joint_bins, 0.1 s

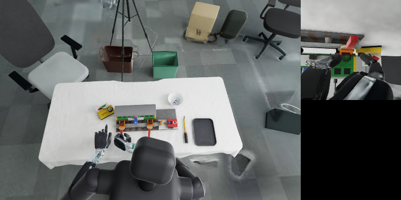R joints -46 5 62 -82 126 -30 34, 286 187 72, 80 25 -55, -30 95 -1, 36, tips 18 13 127, 21 78 147, 6 39 86, -11 34 83, -29 33 81. L joints 15 28 -16 -129 -79 33 -3, 296 264 161, 83 13 -55, 52 20 83, 52, tips -36 -2 127, -36 79 145, -11 34 85, 6 36 82, 22 39 80. Camera -10 -12 1197, 46 2 -89, 7 -100 2

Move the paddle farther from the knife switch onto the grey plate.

128 129 128 129 128 128 127 91 128 128 128 128 128 128 128 128 128 128 128 128 128 128 128 128 128 128 128 128 128 128 157 128 128 128 128 128 128 128 128 128 128 128 128 128 128 128
